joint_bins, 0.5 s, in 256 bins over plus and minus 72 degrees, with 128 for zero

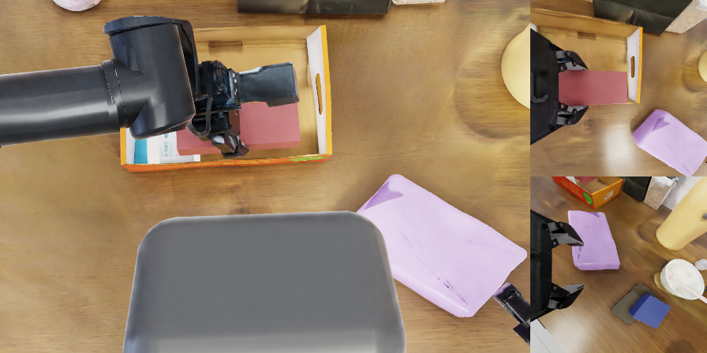R joints 83 -22 -35 -139 -99 29 -29, 90 -360 129, 40 7 -91, -69 -63 -35, 77. L joints -65 30 -93 -105 43 64 -22, 376 30 111, 1 -27 -96, -100 -5 0, 65. Camera 85 -6 1082, 21 -1 -98, -2 -100 0

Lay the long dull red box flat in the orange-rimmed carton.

128 128 128 128 128 128 128 182 127 122 127 134 127 127 125 129
